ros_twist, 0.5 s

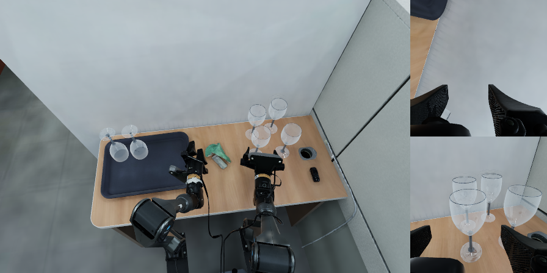R 282 -228 177, 93 -24 -29, -25 -97 0, 99. L 322 34 191, 99 -12 -7, 12 49 87, 55. Camera -173 26 1047, 54 -4 -84, -11 -99 -3

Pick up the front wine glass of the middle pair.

right_twist: {linear: {x: 0.003, y: -0.001, z: -0.002}, angular: {x: 0.00, y: 0.00, z: 0.00}}
right_gripper: {position: 0.099}
left_twist: {linear: {x: 0.000, y: 0.000, z: -0.001}, angular: {x: 0.00, y: 0.00, z: 0.00}}
left_gripper: {position: 0.056}
